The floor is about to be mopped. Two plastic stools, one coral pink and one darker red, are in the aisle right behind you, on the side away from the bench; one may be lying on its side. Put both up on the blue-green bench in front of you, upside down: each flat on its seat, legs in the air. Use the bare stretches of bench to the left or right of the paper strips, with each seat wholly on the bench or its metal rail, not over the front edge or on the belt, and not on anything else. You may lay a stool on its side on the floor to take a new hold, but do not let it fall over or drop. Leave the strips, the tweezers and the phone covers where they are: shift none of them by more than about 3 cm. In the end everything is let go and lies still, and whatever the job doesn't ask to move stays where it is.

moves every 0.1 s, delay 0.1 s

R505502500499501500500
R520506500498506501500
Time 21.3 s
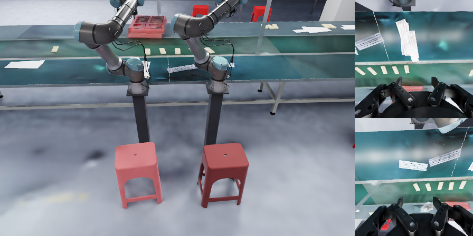C539 R592641737499587548400499500088 L407643733497588547400497499088

R544514499495513502500
R574523496492521503500
R605534488488530505500
R634545475485539507500
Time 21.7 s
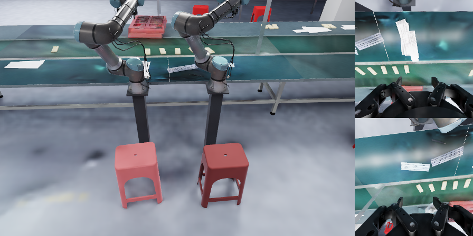C539 R604645737503590544401498512088 L407643733497588547400497499088

R612538476488532506500
R628547459486538507500
R595536466490528505500
R616548444487536507500
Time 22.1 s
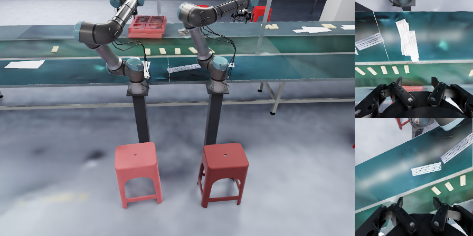C539 R633656731510595531409496541088 L407643733497588547400497499088

R588537454490528505500
R612552426486538508500
R586541439489529506500
R606557406486539509500
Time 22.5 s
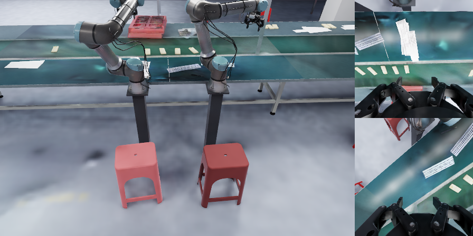C539 R658666718511598518424497565088 L407643733497588547400497499088

R581545424489531507500
R596563387486541509500
R571549409489532507500
R580567371485541510500
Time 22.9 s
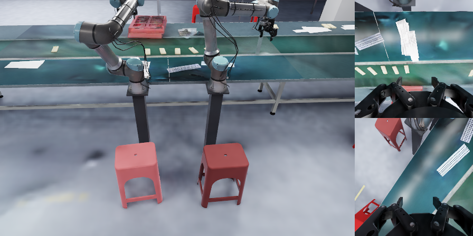C539 R681679697508600505446501584088 L407643733497588547400497499088

R558552397489532508500
R561570358486541511500
R543554388489532508500
R539572351486541512500
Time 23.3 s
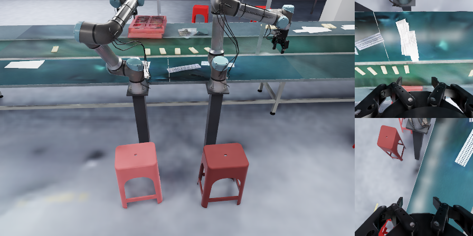C539 R697694669500600492474507596088 L407643733497588547400497499088

R525556384489531509500
R515573348487540512500
R507556383490530509500
R493572351487538512500
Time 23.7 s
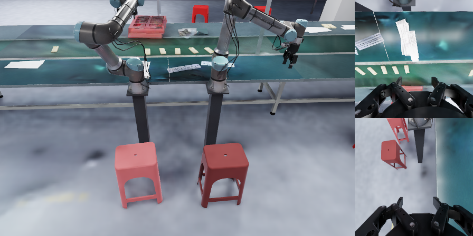C539 R704709638488598484502517599088 L407643733497588547400497499088

R490555386490529510500
R473570359488536513500
R475554393491527510500
R457567372489533512500
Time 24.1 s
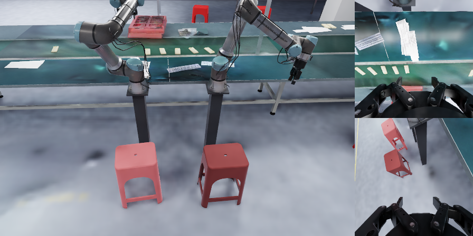C539 R701724607474594480526527593088 L407643733497588547400497499088

R464551404492525509500
R445563387491531512500
R456548416493523509500
R439557404492527512500
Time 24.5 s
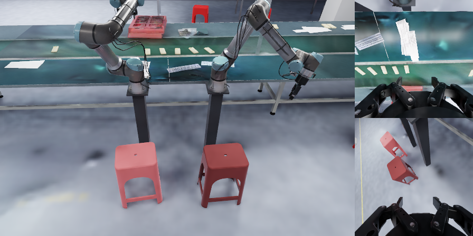C539 R692738581461590480544537582088 L407643733497588547400497499088

R426562402491529513500
R437551422493523511500
R430552424493524511500
R431549433494522510500
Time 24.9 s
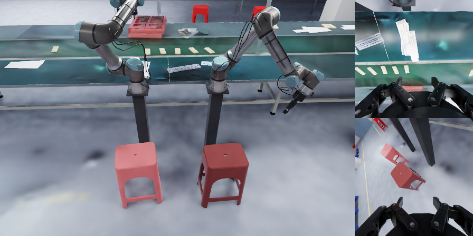C539 R677751559449585484556547568088 L407643733497588547400497499088

R435544442495520509500
R446535455496516507500
R463524471497511505500
R478514483498506503500
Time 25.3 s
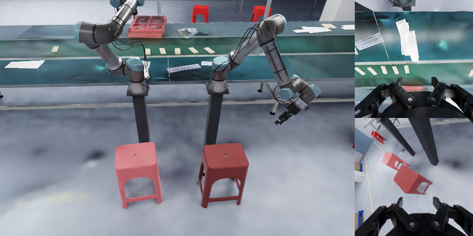C539 R663761546441580489563553557088 L407643733497588547400497499088

R489508491499503502500
R495504495
R498502498
hold
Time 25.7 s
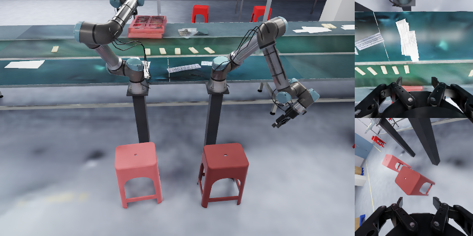C539 R660763544440579490563555555088 L407643733497588547400497499088

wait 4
L498501500
L494502502499498500500
L486505504499495500500
L475508507498491501500
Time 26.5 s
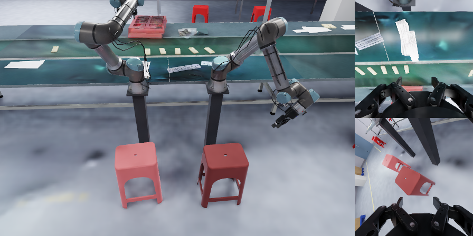C539 R660763544440579490563555555088 L406644733497588547400497498088

L464512509497487501500
L451516510496483501500
L438520509495479501500
L425524507494475501500
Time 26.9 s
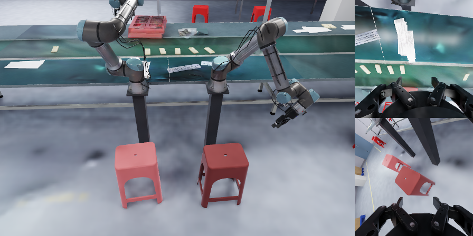C539 R660763544440579490563555555088 L397647735491590544401496487088

L412529503493472501500
L400534497492469500500
L388539488491466500500
L377544477491463499500
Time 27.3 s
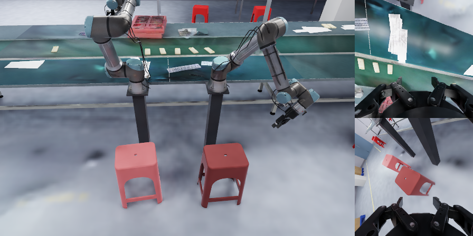C539 R660763544440579490563555555088 L376654735481592535407495464088

L403535479493471499500
L397539468493469499500
L391544455492467498500
L412536461494474498500
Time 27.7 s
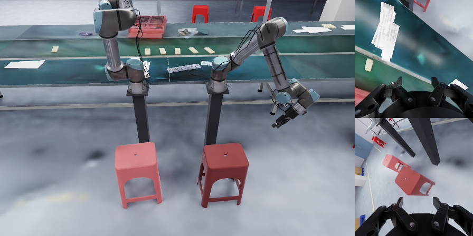C539 R660763544440579490563555555088 L350664728475594522420492441088

L401543445493470497500
L393550427492466497500
L414541437494473497500
L405549417493468496500
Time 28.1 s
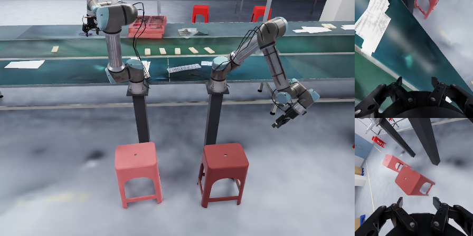C539 R660763544440579490563555555088 L326675714473596510437490423088

L432536436495477497500
L423546413494471496500
L417555389493466495500
L433546405495472495500
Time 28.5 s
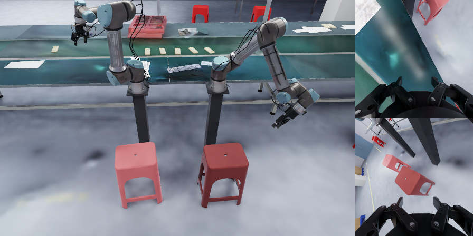C539 R660763544440579490563555555088 L308685695475597499456488411088

L431556380494467494500
L452542409496476496500
L452552383495471494500
L466540410497478496500
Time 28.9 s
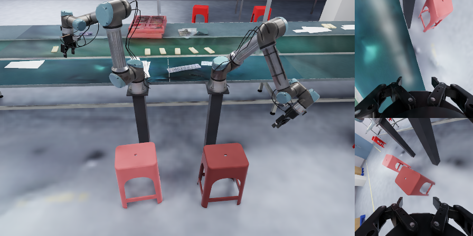C539 R660763544440579490563555555088 L294697669481598489478485404088

L467551381496472494500
L477539408497478496500
L480551378497472494500
L487540405498479495500
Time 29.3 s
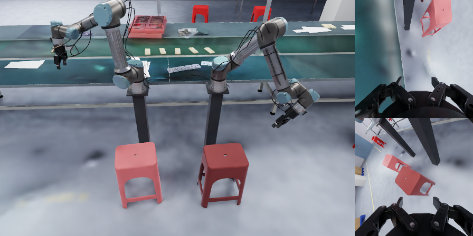C539 R660763544440579490563555555088 L287708643488598483498483402088

L494552377497473494500
L498540405498479495500
L507552378498473494500
L508540406498480495500
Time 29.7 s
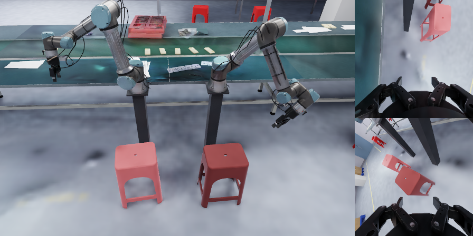C539 R660763544440579490563555555088 L286719617497598480516481403088

L520552381498474494500
L518540409499480495500
L532551387499475494500
L548559372500471492500
